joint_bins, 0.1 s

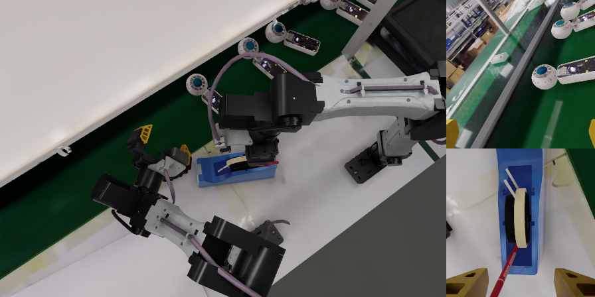R joints 56 106 103 -78 -5 -6, 200 90 195, 0 19 -98, 88 -46 -9, 46. L joints 30 89 42 -5 77 89, 335 242 162, 61 -77 -19, -70 -41 -59, 93. Camera 98 243 896, 19 -13 -97, -57 -82 0

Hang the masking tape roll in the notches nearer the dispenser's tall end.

done
